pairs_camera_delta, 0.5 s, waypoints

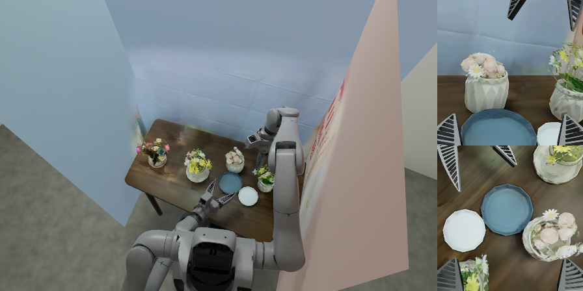R 171 67 1328, -23 57 79, -41 -79 45, 119. L 35 223 1367, 58 -49 65, 81 44 -39, 119. Camera 1384, 2 -52 -85

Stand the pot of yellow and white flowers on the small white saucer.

R: position x=-42 y=-28 z=+77 rotation rx=-4.1 ry=-2.8 rz=+9.8 grip=-1 | L: position x=+129 y=+21 z=+32 rotation rx=+3.6 ry=+4.8 rz=+16.9 grip=-1
